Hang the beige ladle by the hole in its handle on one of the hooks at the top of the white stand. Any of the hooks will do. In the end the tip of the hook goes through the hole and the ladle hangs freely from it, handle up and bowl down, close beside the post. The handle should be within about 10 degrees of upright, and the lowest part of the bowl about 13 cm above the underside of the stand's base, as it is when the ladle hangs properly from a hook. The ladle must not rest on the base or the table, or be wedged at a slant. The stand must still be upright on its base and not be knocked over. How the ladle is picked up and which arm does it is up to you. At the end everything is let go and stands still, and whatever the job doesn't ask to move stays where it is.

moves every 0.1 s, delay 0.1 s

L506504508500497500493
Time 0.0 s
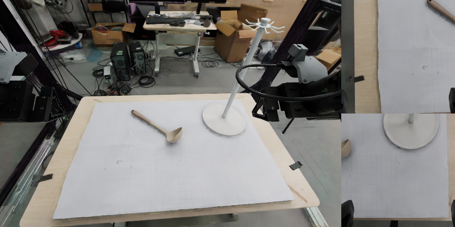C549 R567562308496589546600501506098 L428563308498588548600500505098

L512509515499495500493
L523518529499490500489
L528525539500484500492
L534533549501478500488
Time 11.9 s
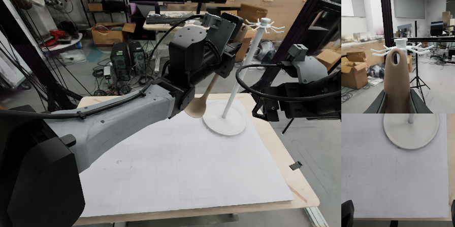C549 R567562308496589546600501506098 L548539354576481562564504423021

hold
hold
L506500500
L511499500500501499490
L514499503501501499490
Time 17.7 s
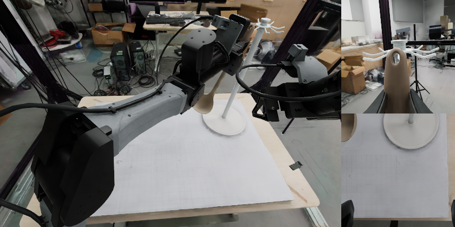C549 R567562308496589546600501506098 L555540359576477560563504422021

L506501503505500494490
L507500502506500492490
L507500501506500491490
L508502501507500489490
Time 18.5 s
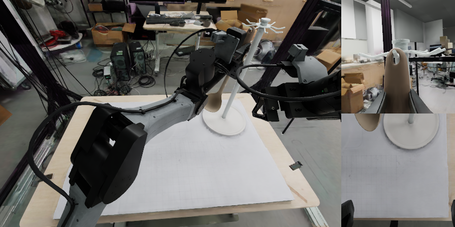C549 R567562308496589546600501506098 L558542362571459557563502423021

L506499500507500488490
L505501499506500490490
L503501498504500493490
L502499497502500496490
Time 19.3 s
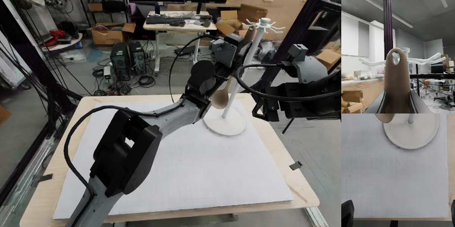C549 R567562308496589546600501506098 L559541363565445553564501423021

L503504500
L502504500
L501504501
L501504501
L501504501
L501503501
L501503501
L501503500
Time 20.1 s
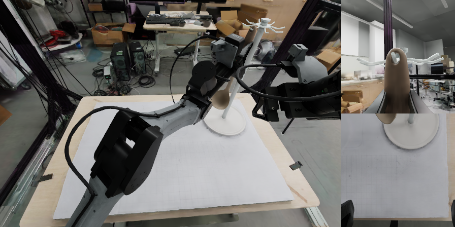C549 R567562308496589546600501506098 L560541362565445553564500423021

L501502500
hold
L500502501
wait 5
L500502501
hold
hold
L500502501500500500517
L500502501499500500517
L500502501499500500515
L500502501
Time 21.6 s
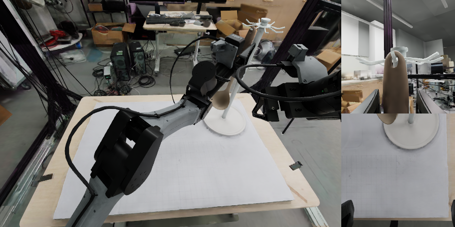C549 R567562308496589546600501506098 L560541362565445553564500423036

hold
hold
L497501497499500502512
L493501495497500503512
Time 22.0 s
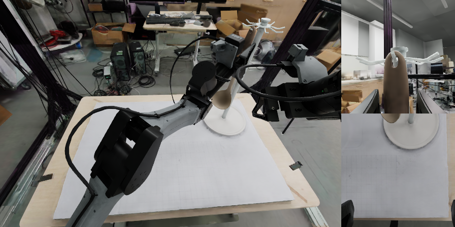C549 R567562308496589546600501506098 L560542362565446553564500423042

L485497489496500506507
L476478481497500505500
L469459474498500505500
L465452472499500504500
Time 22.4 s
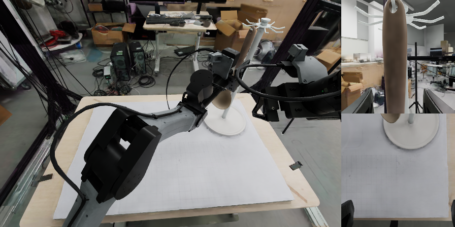C549 R567562308496589546600501506098 L559552361570459558563498423049

L468461477499500505500
L474475484499499506500
L485488492499500505500
L492494496499500504500
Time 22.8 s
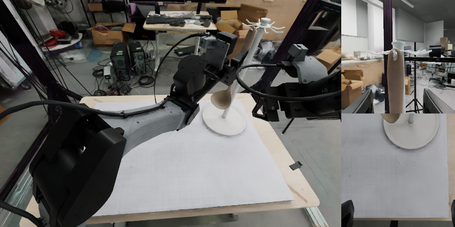C549 R567562308496589546600501506098 L550543354571462559563498423049

L494492498
L493488497
L493485496503499500500
L492483496504499500500
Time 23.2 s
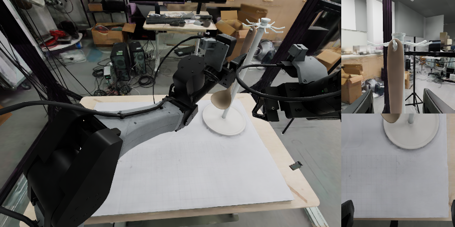C549 R567562308496589546600501506098 L551545354573466560563498422049

L492483496504499500500
L494485496503499500500
L497490497
hold
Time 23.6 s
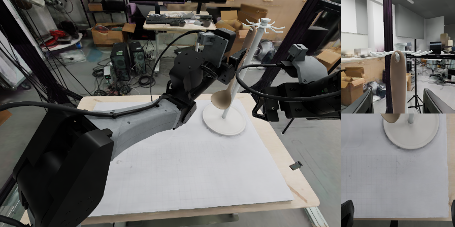C549 R567562308496589546600501506098 L548541353572464559564500423049

L502505501
L502506502
L502505501
L502504501
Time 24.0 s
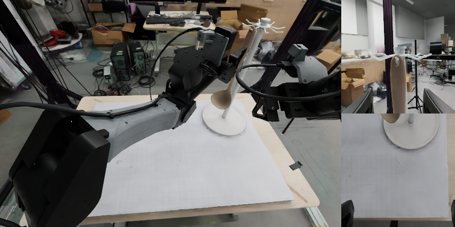C549 R567562308496589546600501506098 L548540353572464560564500423049

L502504501
L502504501
L502503501
L501503501
L501503501
L501503501
L501503501
L501503501
L501503502
L501503502
L501503501
L501503501
L501502501
L500502501
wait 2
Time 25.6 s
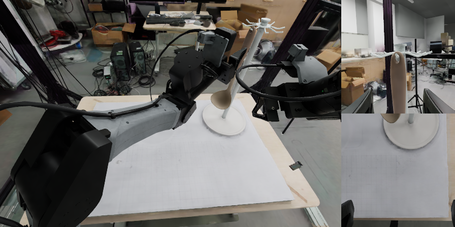C549 R567562308496589546600501506098 L548541354572465560564500423049

hold
hold
hold
hold
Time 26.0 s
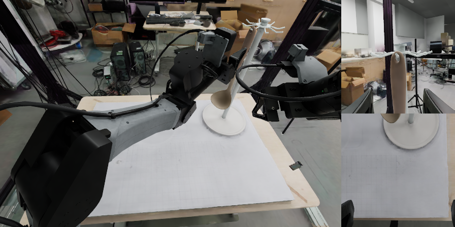C549 R567562308496589546600501506098 L548541354572465560564500423049

hold
hold
hold
hold
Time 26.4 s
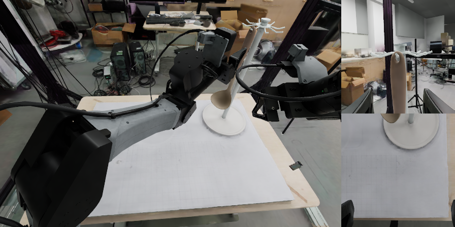C549 R567562308496589546600501506098 L548541354572465560564500423049

done
